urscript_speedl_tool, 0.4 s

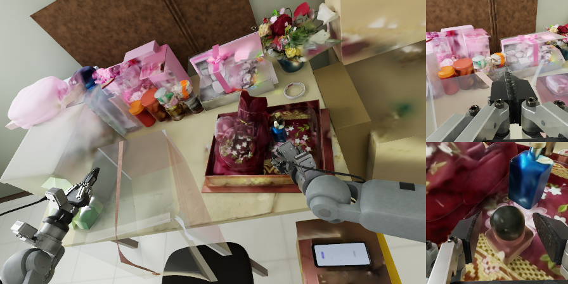R -82 754 481, -31 50 81, 93 0 36, 56. L -610 499 390, 28 18 94, 96 1 -28, 0. Camera 862, -33 75 58, 92 40 0

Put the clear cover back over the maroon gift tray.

speedl(in_tool([0.024, -0.001, -0.053, 0.01, 0.00, -0.01]), a=5) # right
rq_move(103) # right
speedl(in_tool([-0.038, -0.217, -0.153, -0.12, 0.05, 0.03]), a=5) # left
rq_move(255) # left
